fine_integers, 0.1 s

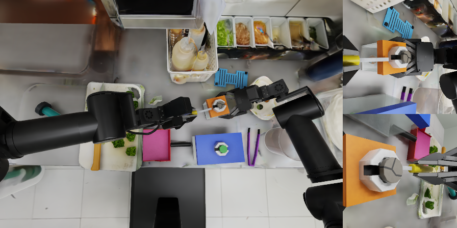R 412 -202 48, -19 80 -57, 97 23 0, 64. L 379 -84 107, 17 -76 -62, -97 -23 1, 16. Camera 293 -6 707, 14 -1 -99, 0 -100 1
41176,-20187,4802,-14156,-17904,-7390,6413,37885,-8357,10737,19078,-14961,9031,1594

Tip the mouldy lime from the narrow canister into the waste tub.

41202,-20199,4828,-14154,-17911,-7401,5400,39293,-7273,10863,19090,-14929,9116,0
